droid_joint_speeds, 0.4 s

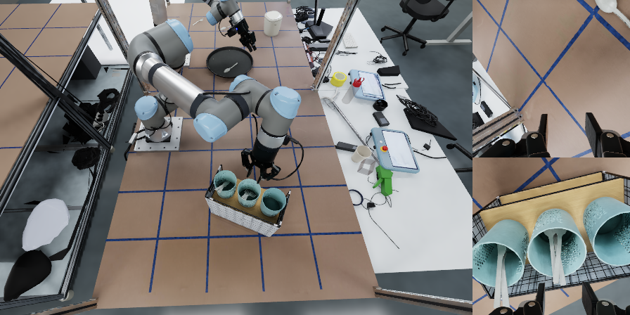R joints 44 -67 63 -90 -108 -100, 502 -824 364, -19 -26 -95, 80 -60 0, 40. L joints -92 -97 -121 -16 69 129, 578 122 219, 51 -38 -77, -48 61 -62, 40. Camera 427 -1104 1022, 2 48 -88, 100 -4 0

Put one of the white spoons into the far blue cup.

[0.00, 0.00, 0.00, 0.00, 0.00, 0.00, 0.55, 0.43, -0.04, 0.00, -0.13, 0.10, -0.42, 0.55]
